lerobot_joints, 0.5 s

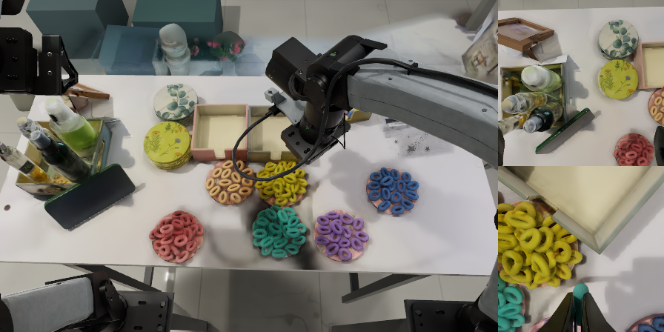R joints 44 115 94 -65 1 4, 287 -34 96, 6 4 -100, 64 -77 1, 7. L joints 13 76 98 -84 7 12, 273 352 325, 49 -1 -87, -1 -100 0, 98. Camera -23 52 679, 43 4 -90, 3 -100 -2
{"right_j1.pos": 44.2, "right_j2.pos": 115.1, "right_j3.pos": 93.9, "right_j4.pos": -65.1, "right_j5.pos": 0.7, "right_j6.pos": 4.3, "right_grip.pos": 7, "left_j1.pos": 13.0, "left_j2.pos": 76.2, "left_j3.pos": 98.3, "left_j4.pos": -83.6, "left_j5.pos": 6.8, "left_j6.pos": 11.8, "left_grip.pos": 100}

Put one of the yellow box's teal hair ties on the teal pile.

{"right_j1.pos": 61.3, "right_j2.pos": 105.3, "right_j3.pos": 79.6, "right_j4.pos": -61.1, "right_j5.pos": 0.0, "right_j6.pos": 1.2, "right_grip.pos": 3, "left_j1.pos": 13.0, "left_j2.pos": 76.2, "left_j3.pos": 98.3, "left_j4.pos": -83.6, "left_j5.pos": 6.8, "left_j6.pos": 11.8, "left_grip.pos": 100}
